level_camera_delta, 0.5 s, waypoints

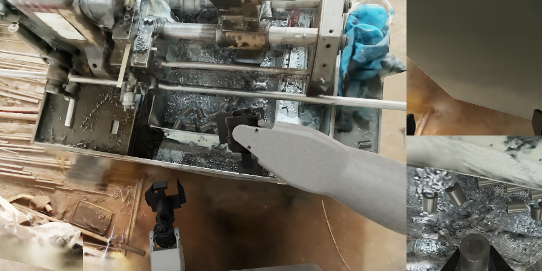R -59 726 185, -11 95 30, -99 -8 -13, 20. L -362 1085 60, -21 61 76, 98 16 14, 89. Base. Camera 882, -20 96 21, 98 20 0

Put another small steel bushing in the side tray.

R686477460499518504488 L500500500500500500499 B500500500
